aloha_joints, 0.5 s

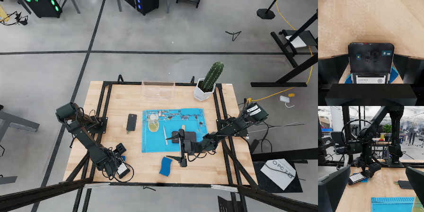R joints 33 101 39 61 32 -1, -169 -29 225, -2 100 0, 100 2 1, 79. L joints -54 97 50 -43 0 -5, -212 309 17, 0 1 -100, 65 -76 0, 77. Camera -247 24 929, 41 0 -91, 2 -100 1
[-0.941, 1.688, 0.870, -0.754, 0.003, -0.088, 0.96, 0.572, 1.756, 0.683, 1.066, 0.550, -0.018, 0.99]

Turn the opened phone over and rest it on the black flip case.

[-0.926, 1.564, 0.936, -0.888, -0.024, -0.096, 0.75, 0.572, 1.756, 0.683, 1.066, 0.550, -0.018, 1.00]
